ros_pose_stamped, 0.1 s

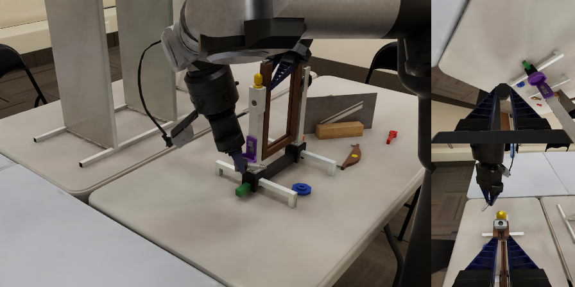R 381 53 265, 1 74 -67, 100 0 1, 20. L 320 224 150, -12 -25 -96, 74 -66 8, 30. Camera -206 912 640, 58 -68 -45, -76 -65 0
right_pose: {position: {x: 0.3814, y: 0.0528, z: 0.2650}, orientation: {x: -0.645, y: -0.648, z: -0.289, w: 0.284}}
right_gripper: {position: 0.0199}
left_pose: {position: {x: 0.3205, y: 0.2245, z: 0.1505}, orientation: {x: 0.906, y: 0.399, z: -0.105, w: 0.092}}
left_gripper: {position: 0.0297}

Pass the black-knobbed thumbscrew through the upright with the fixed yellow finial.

right_gripper: {position: 0.0000}
left_pose: {position: {x: 0.3421, y: 0.2047, z: 0.1765}, orientation: {x: 0.847, y: 0.505, z: -0.116, w: 0.121}}
left_gripper: {position: 0.0000}
